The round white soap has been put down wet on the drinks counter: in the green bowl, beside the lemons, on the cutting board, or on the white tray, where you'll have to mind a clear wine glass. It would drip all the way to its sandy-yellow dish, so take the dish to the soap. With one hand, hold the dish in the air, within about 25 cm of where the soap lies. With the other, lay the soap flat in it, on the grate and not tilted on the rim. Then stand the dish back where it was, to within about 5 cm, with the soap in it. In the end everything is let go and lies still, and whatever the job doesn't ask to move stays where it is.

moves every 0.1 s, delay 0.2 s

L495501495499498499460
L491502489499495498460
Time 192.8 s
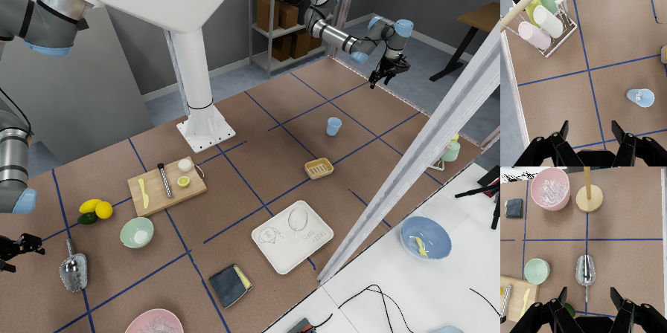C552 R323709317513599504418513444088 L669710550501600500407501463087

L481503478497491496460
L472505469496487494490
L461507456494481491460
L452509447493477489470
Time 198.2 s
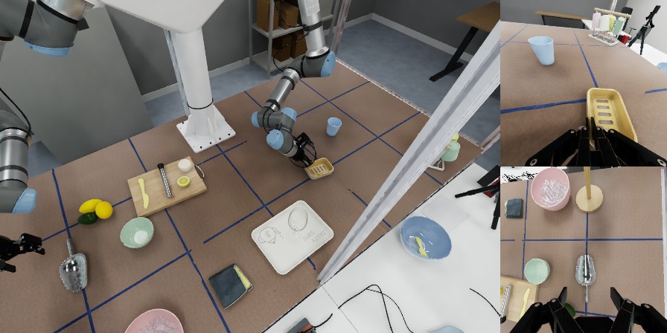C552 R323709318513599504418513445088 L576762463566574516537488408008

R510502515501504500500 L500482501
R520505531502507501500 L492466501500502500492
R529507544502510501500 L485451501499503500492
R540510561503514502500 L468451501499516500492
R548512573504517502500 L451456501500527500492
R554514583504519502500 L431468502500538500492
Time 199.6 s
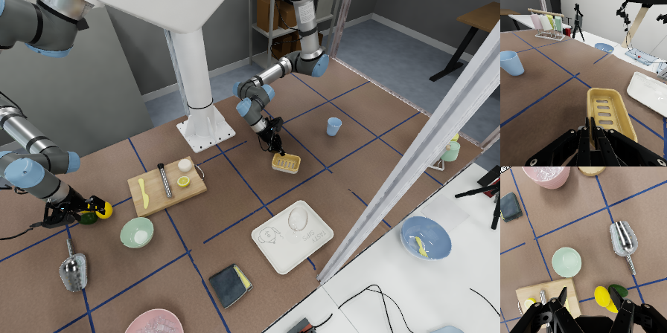C552 R354718364510599508403512481088 L536745463560574469466488407008

R560520594505522502500 L405490493499552500492
R560521594505522502500 L408490492499552500492
R560521594505522502500 L409490491499552499492
R561522595505522502500 L410490490499552499492
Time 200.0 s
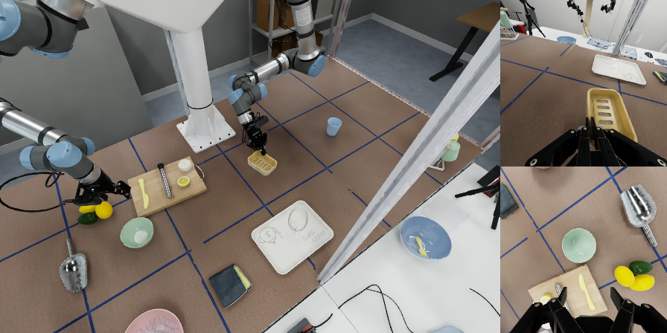C552 R370723389510599510400510502088 L509743461538574445426488434008

R561522595505522502500 L410492490499552499492
R561523595505522502500 L413492489499551499492
R560524595505522503500 L415491488499550500492
R560524595505522503500 L425492489499544500492
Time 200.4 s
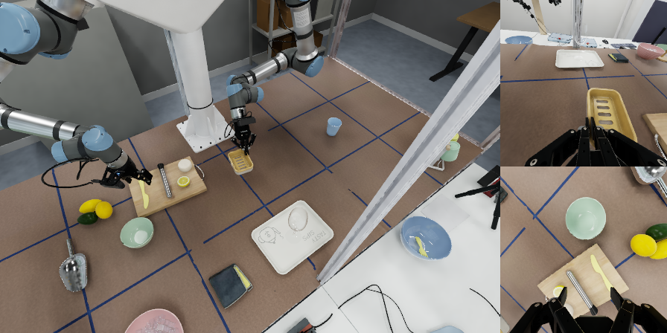C552 R385729411510599512402507520088 L488741458511574434405488470008

R560525595505522503500 L435493490499538500492
R558524591505522502500 L454494491499528500492
R556524588504521502500 L468495493499520500492
R548522576504518502500 L481496496500512500492
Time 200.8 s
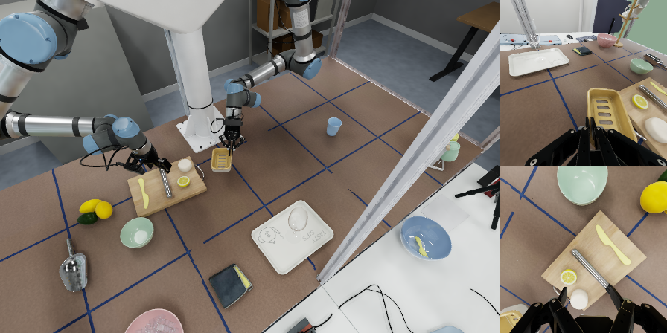C552 R399735434510598515408504538088 L470740456487574434401488506008

R541519566503515502500 L490497497500506500492
R530514549503511501500 L495498498500503500492
R522510535502508501500 L498499498
R514506522501505501500
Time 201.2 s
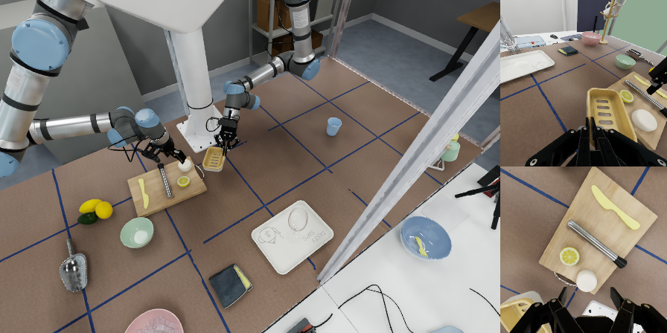C552 R411740451511598516414501551088 L465739455481574435402488515008

R508504513501503500500
R504502507
R502501504
R501501502
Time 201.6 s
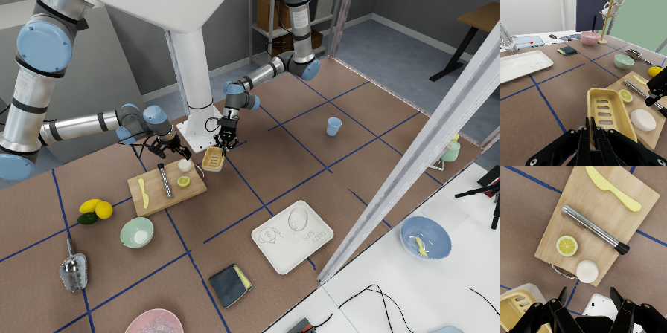C552 R414741456511598517416500554088 L465739455481574435402488516008

hold
hold
hold
hold
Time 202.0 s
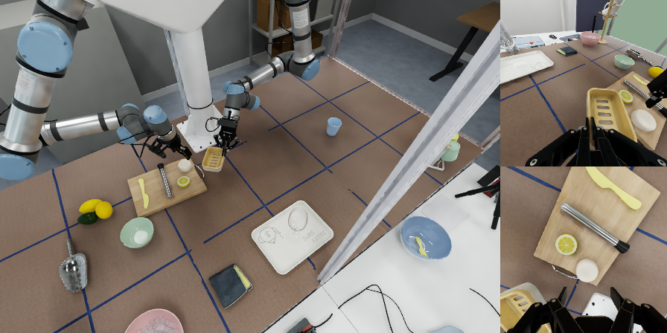C552 R414741457511598517416500555088 L465739455481574435402488516008

hold
R500508499
R499516498
R499529498
R499540498
R499542498
R500541499
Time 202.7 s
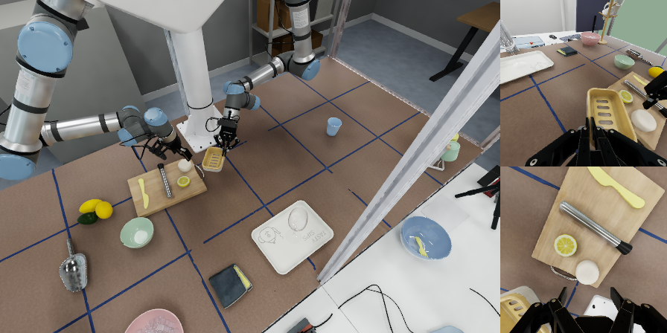C552 R414746456511598517416500555088 L465739455481574435402488516008

R500533499
R500525500
R500517500499500501460
R500510500499500501460
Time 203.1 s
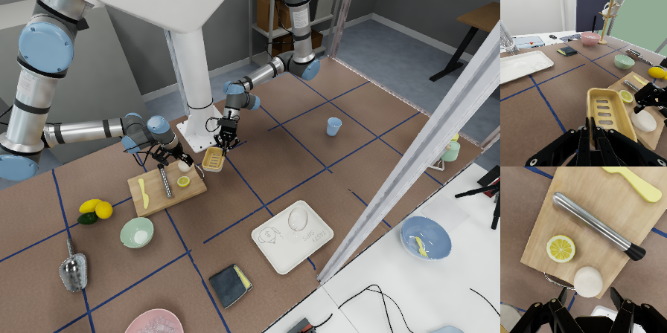C552 R414754456511598517416500555088 L465739455481574435402488516008

R500506500499500501460
R500503500
R500502500500500500460
R500501500500500500460
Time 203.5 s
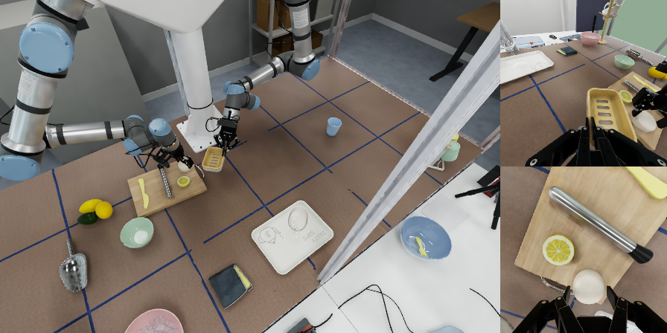C552 R414758456511598516416500555065 L465739455481574435402488516008

R499501500500500500460
R499501500500500500460
hold
R499491499
